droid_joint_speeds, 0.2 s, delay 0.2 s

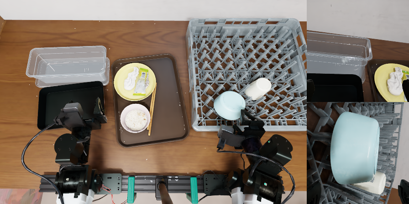R joints -22 17 9 -24 -21 -98, 221 -276 118, 87 2 -49, 49 -6 87, 80. L joints 1 19 5 5 -1 -8, 264 264 183, 99 6 -15, 8 -99 11, 90. Camera 63 34 786, 32 0 -95, 1 -100 0

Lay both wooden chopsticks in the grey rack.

[2.01, 1.26, 0.81, -0.38, 1.87, 1.93, 0.27, 0.00, 0.00, 0.00, 0.00, 0.00, 0.00, 0.00]
